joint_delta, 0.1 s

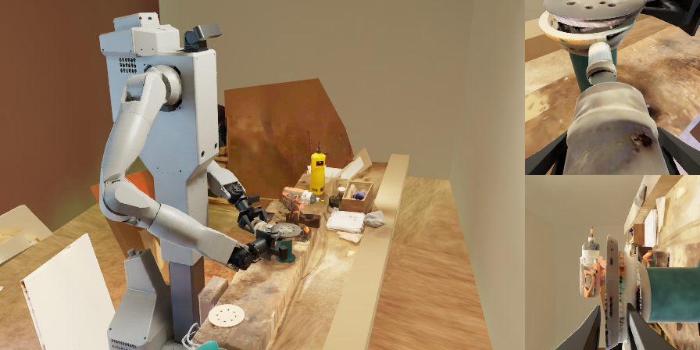R joints -10 -50 47 83 -112 -36 40, 482 -162 132, 36 93 0, -1 0 -100, 21. L joints -25 16 -30 -109 -1 14 3, 364 -37 83, 73 -54 -42, -60 -80 -1, 69. Camera 955 -1660 944, -32 88 -34, 94 34 0

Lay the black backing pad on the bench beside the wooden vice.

R500501498501498504497479 L498501500499501502501491
